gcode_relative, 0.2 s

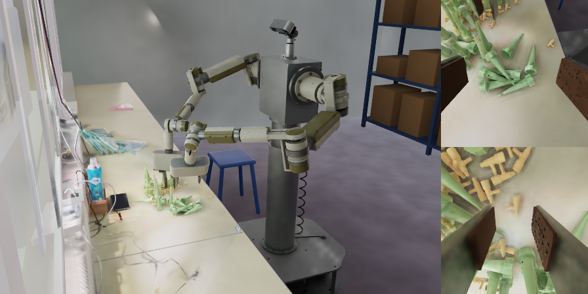R 562 -65 51, 0 0 -100, -90 44 0, 35. L 532 149 164, -12 -64 -76, -99 17 1, 84. Camera 941 1679 888, -32 -88 -34, -94 34 0

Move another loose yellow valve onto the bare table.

T1 G91 G1 X4.4 Y-2.6 Z-9.7 A-0.2 B-0.3 C-0.8 S33.5
